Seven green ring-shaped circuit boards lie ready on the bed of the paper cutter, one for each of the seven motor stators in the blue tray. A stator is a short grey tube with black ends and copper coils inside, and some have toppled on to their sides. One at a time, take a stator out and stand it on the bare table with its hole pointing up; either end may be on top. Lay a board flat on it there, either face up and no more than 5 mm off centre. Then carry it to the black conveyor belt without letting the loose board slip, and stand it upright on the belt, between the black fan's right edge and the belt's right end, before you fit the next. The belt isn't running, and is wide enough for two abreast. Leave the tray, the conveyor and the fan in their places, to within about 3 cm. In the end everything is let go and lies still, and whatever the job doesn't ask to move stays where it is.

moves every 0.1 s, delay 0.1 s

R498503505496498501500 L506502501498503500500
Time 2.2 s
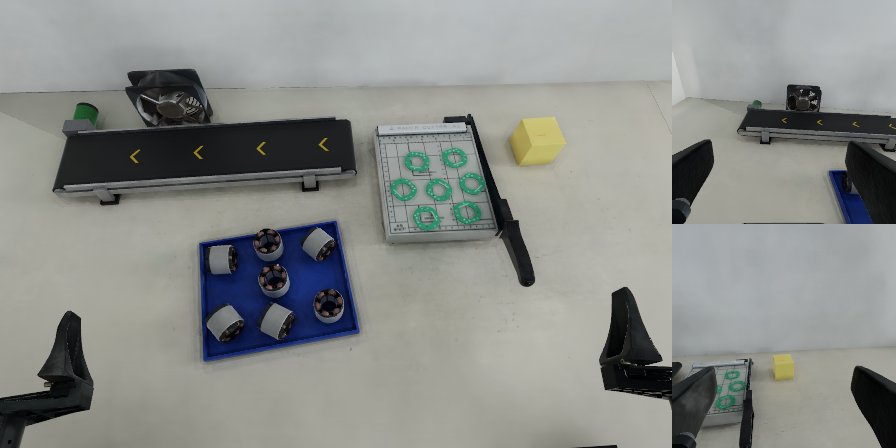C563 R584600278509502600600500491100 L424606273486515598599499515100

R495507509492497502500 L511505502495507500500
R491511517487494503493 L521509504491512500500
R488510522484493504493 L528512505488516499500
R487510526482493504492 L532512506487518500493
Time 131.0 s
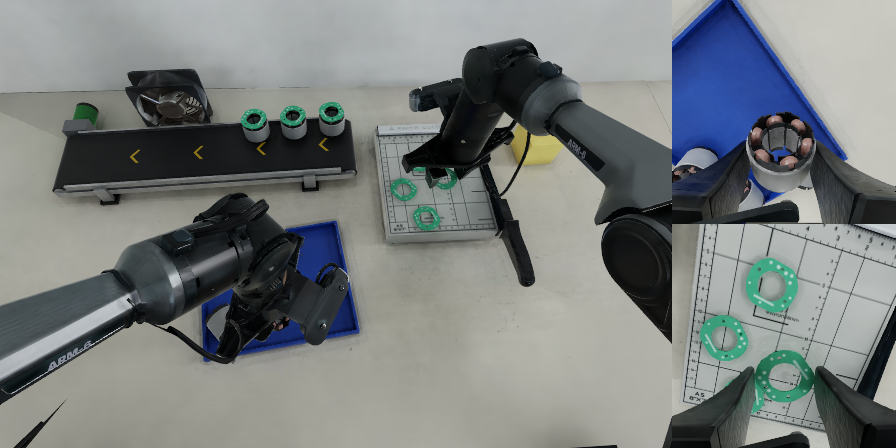C563 R546642340498600505595500530043 L480641285493600503458500409043

L528503490510488484500
L533503488510487481500
L535503489510487480500
L535502489508486479500
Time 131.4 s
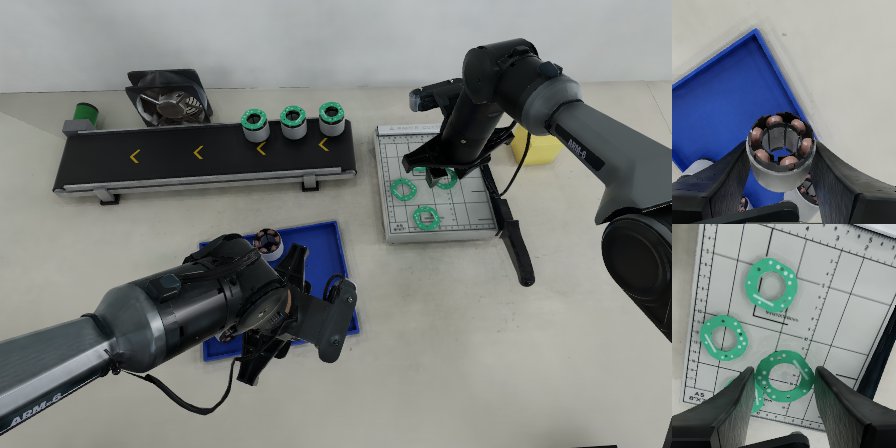C563 R546642340498600505595500530043 L487643282507599513469515406043

L535502489507486478500
L535501490505487477500
L535500490504487476500
L535499490503487475500
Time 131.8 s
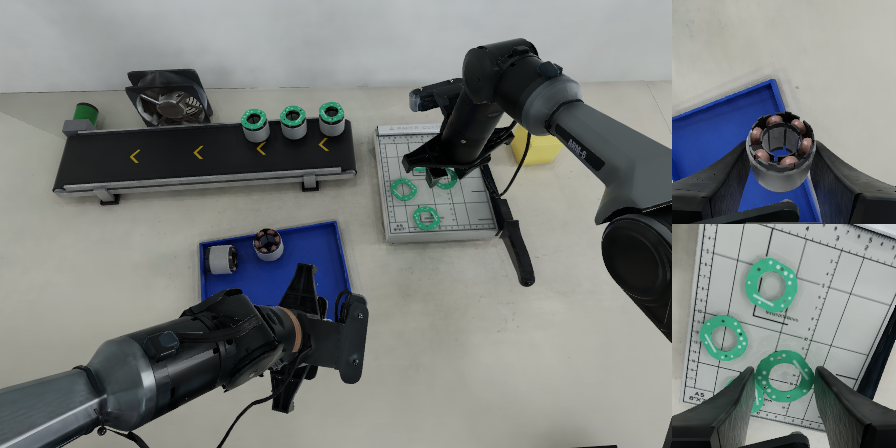C563 R546642340498600505595500530043 L498645278528593524490528405043

L536499490501487474500
L536498490500488474500
L535498490499489474500
L534501490497489475500
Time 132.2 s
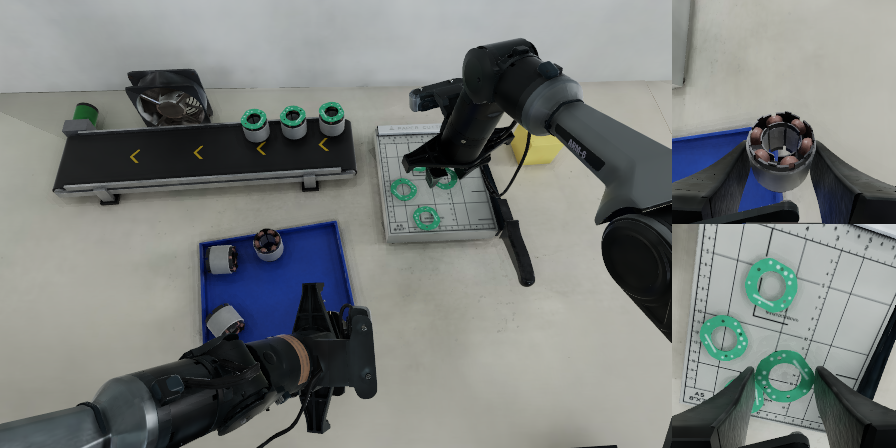C563 R546642340498600505595500530043 L508645275547582532511530405043

L534502489496490475500
L534501488495492475500
L534500488495492474500
L533501488493493474500
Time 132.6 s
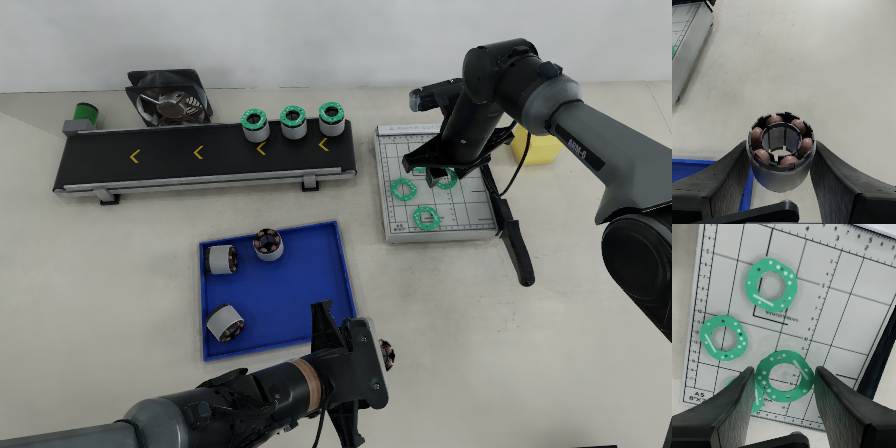C563 R546642340498600505595500530043 L518647272563570535528522406043

L533502488493494474500
L532505488492494474500
L530507488492495475500
L522510491494497482500
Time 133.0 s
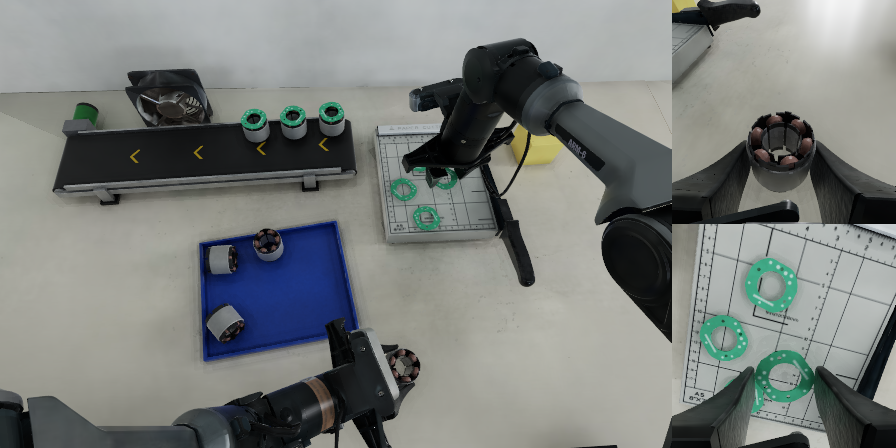C563 R546642340498600505595500530043 L526650269575556535537509408043

L514512494496498488500
L509511497498499492500
L508508498499500494500
L509505499500500495500
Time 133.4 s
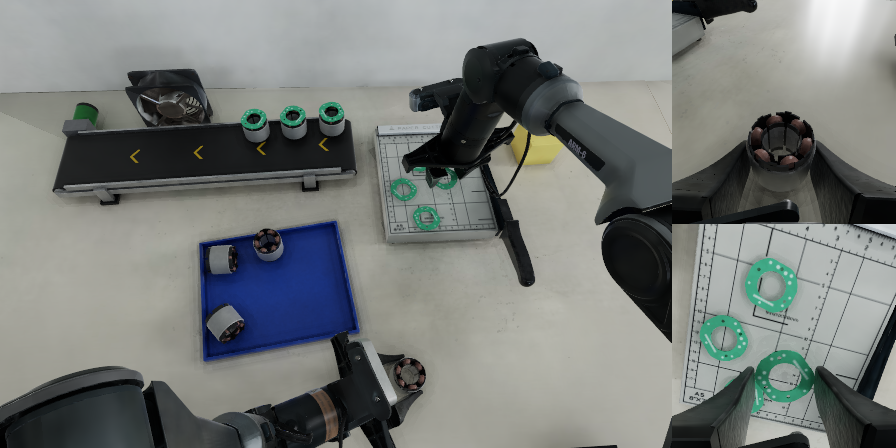C563 R546642340498600505595500530043 L528656267579551535540501409043

L509504499500501495500
L509504499500501495500
L508504498500501496500
L506504498
